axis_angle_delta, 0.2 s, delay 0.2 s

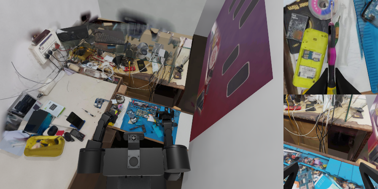R 435 -235 140, 92 0 -40, 0 -100 1, 99. L 404 183 38, 34 -19 -92, -48 -88 0, 12. Camera -86 -17 1314, 49 -3 -87, -2 -100 2

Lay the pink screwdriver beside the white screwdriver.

right position: -0.1 0.1 -0.2; gripper: 9.9
left position: 3.8 8.9 2.8; rotation: -0.03 -0.07 1.00 34.6; gripper: 0.0
